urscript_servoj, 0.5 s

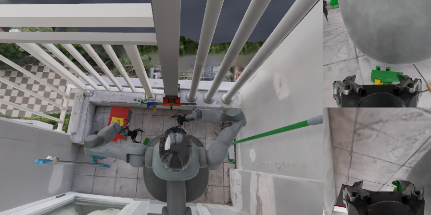R joints 5 56 -93 84 -145 -12 19, 311 34 137, -12 72 -68, -96 -27 -11, 84. L joints 41 -18 48 -77 -9 -42 39, 167 299 116, -18 -70 -69, -96 29 -5, 96. Camera -11 6 1834, 26 7 -96, 4 -100 -7
servoj([0.0910, 0.9825, -1.6282, 1.4626, -2.5279, -0.2175, 0.3326]) # right
rq_move(33) # right
servoj([0.7181, -0.3148, 0.8369, -1.3432, -0.1573, -0.7302, 0.6759]) # left
rq_move(2) # left

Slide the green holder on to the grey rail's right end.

servoj([0.7378, -0.3480, 0.7776, -1.3181, -0.0876, -0.7386, 0.7718]) # left
rq_move(1) # left
